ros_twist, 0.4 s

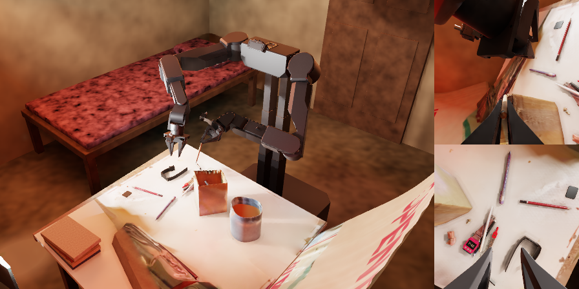R 566 -72 191, 34 15 -93, 44 -90 1, 33. L 466 3 244, 97 -8 -24, -25 -40 -88, 6. Camera 1543 1059 1255, -61 -55 -56, -67 74 0

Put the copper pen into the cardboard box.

right_twist: {linear: {x: 0.067, y: 0.010, z: -0.095}, angular: {x: 0.16, y: -0.26, z: 0.08}}
right_gripper: {position: 0.034}
left_twist: {linear: {x: 0.026, y: 0.040, z: 0.041}, angular: {x: -0.13, y: 0.28, z: 0.13}}
left_gripper: {position: 0.000}
